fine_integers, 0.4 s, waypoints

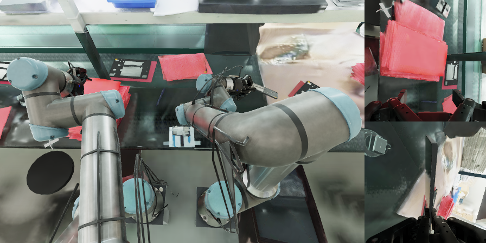R 517 -328 173, 33 -81 -48, 49 -28 82, 6. L 342 357 335, 51 3 -86, 86 5 51, 87. Camera -117 -23 930, 50 3 -87, 4 -100 -1
51661,-32819,17346,19264,7511,181,632,34157,35671,33539,18723,19785,5453,8749

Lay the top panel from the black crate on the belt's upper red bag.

62125,-18929,17025,17253,11624,2872,3,33065,37499,34180,18840,19757,5271,8760
